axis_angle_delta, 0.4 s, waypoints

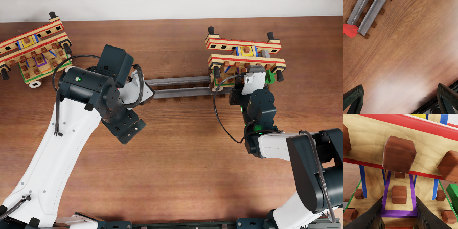R 442 -191 129, 96 4 -26, 4 -100 -1, 31. L 273 154 234, 14 -3 -99, -74 -67 -9, 91. Camera 31 29 898, 35 0 -94, -3 -100 -1

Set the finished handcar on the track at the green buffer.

right position: -0.1 0.2 -1.1; rotation: -0.06 0.52 0.85 0.4; gripper: 0.0
left position: 0.0 0.0 0.0; gripper: 9.1
